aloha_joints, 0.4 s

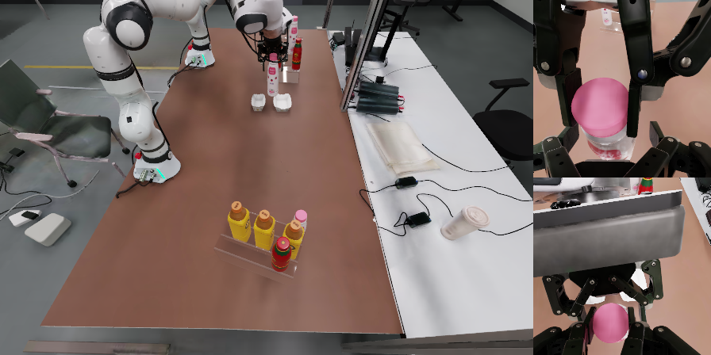R joints 18 4 11 -106 30 124 -67, 528 -130 382, 6 53 -85, 99 -11 0, 39. L joints -5 49 -59 -83 16 147 40, 526 -135 316, 3 -70 -71, -100 -2 -2, 82. Camera 534 -1246 930, -2 59 -80, 100 4 0
[-0.089, 0.847, -1.036, -1.453, 0.274, 2.562, 0.689, 0.95, 0.307, 0.062, 0.198, -1.845, 0.516, 2.169, -1.177, 0.46]

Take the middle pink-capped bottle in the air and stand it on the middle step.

[-0.104, 0.868, -1.025, -1.435, 0.271, 2.569, 0.676, 0.91, 0.307, 0.058, 0.198, -1.849, 0.516, 2.169, -1.177, 0.00]
